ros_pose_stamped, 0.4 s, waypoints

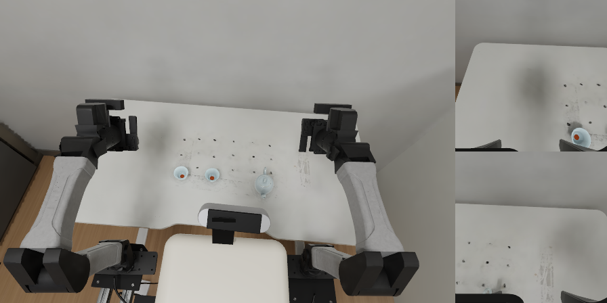R 340 -298 261, 73 0 -68, 0 -100 0, 74. L 330 304 259, 72 -1 -70, 0 -100 1, 74. Camera -95 -11 954, 50 -1 -87, 2 -100 3
right_pose: {position: {x: 0.3402, y: -0.2978, z: 0.2608}, orientation: {x: 0.917, y: 0.002, z: 0.399, w: 0.002}}
right_gripper: {position: 0.0740}
left_pose: {position: {x: 0.3296, y: 0.3036, z: 0.2595}, orientation: {x: 0.921, y: -0.001, z: 0.390, w: 0.004}}
left_gripper: {position: 0.0740}

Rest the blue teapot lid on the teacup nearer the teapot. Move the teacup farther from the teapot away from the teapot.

right_pose: {position: {x: 0.3263, y: -0.2702, z: 0.2352}, orientation: {x: 0.935, y: -0.026, z: 0.352, w: 0.010}}
right_gripper: {position: 0.0595}
left_pose: {position: {x: 0.3269, y: 0.2821, z: 0.2317}, orientation: {x: 0.934, y: -0.030, z: 0.355, w: 0.013}}
